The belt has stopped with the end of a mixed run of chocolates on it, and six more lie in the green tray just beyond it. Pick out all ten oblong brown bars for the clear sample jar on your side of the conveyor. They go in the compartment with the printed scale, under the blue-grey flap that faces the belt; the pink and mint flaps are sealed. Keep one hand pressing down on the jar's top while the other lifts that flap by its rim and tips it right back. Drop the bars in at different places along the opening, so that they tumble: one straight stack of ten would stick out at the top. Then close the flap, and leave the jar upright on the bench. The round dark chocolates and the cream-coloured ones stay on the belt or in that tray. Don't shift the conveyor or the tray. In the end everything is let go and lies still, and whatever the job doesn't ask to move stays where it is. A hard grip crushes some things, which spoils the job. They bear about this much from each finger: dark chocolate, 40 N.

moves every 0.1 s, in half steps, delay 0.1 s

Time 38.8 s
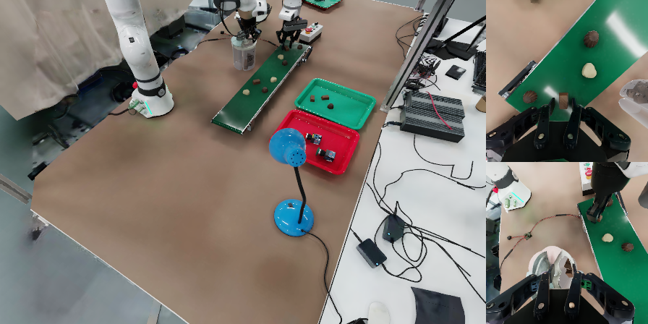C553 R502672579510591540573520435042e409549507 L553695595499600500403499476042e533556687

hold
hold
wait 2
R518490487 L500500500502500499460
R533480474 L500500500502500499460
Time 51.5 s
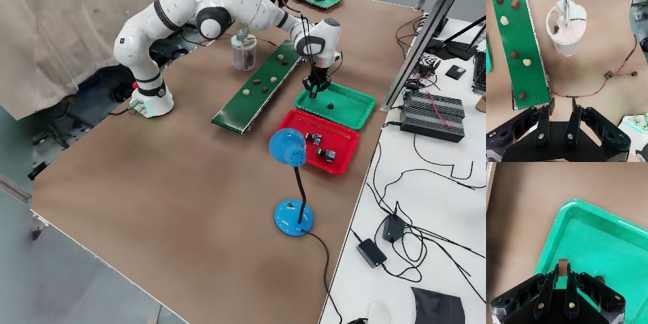C553 R577704506500600500598500482021e463599496 L536661627488598487429500570042e490549732

R412412569512520503490
R402434576517528503490
R396458581518534501490
R395460584522540499490
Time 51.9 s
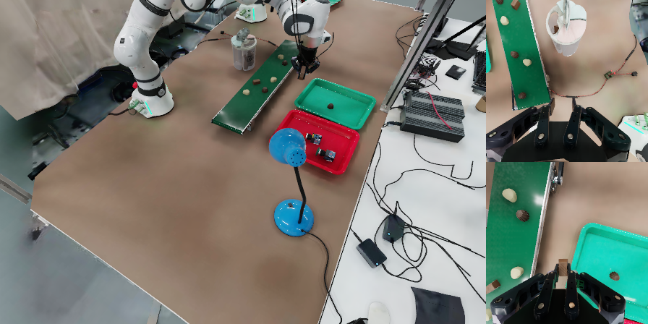C553 R560688521498600509594505467021e451577497 L536661627488598487429500570042e490549732

R390458587523544498490
R391458584525544497490
R392460583524544495490
R394460585524546492490
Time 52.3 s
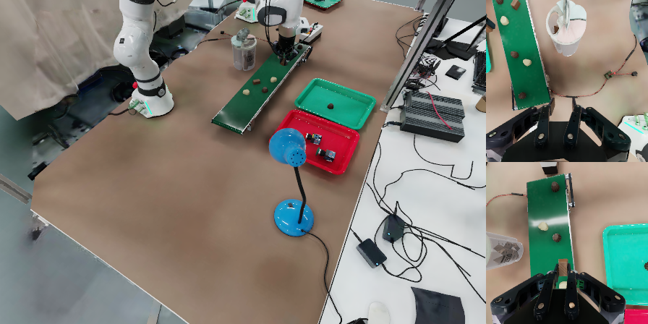C553 R539679539504597525579512440021e433560498 L536661627488598487429500570042e490549732

R394460585520544490490
R391460584517542490490
R394460585516536491490
R395462584516532491490
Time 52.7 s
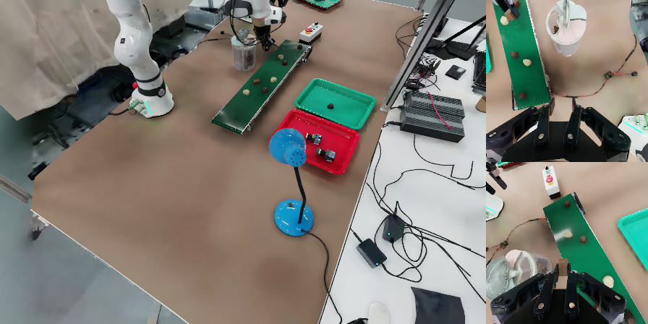C553 R520671555518592535561518422021e414549502 L536661627488598487429500570042e490549732

R400480580508520494490
R403494578502508496490
R436512554
R464520531
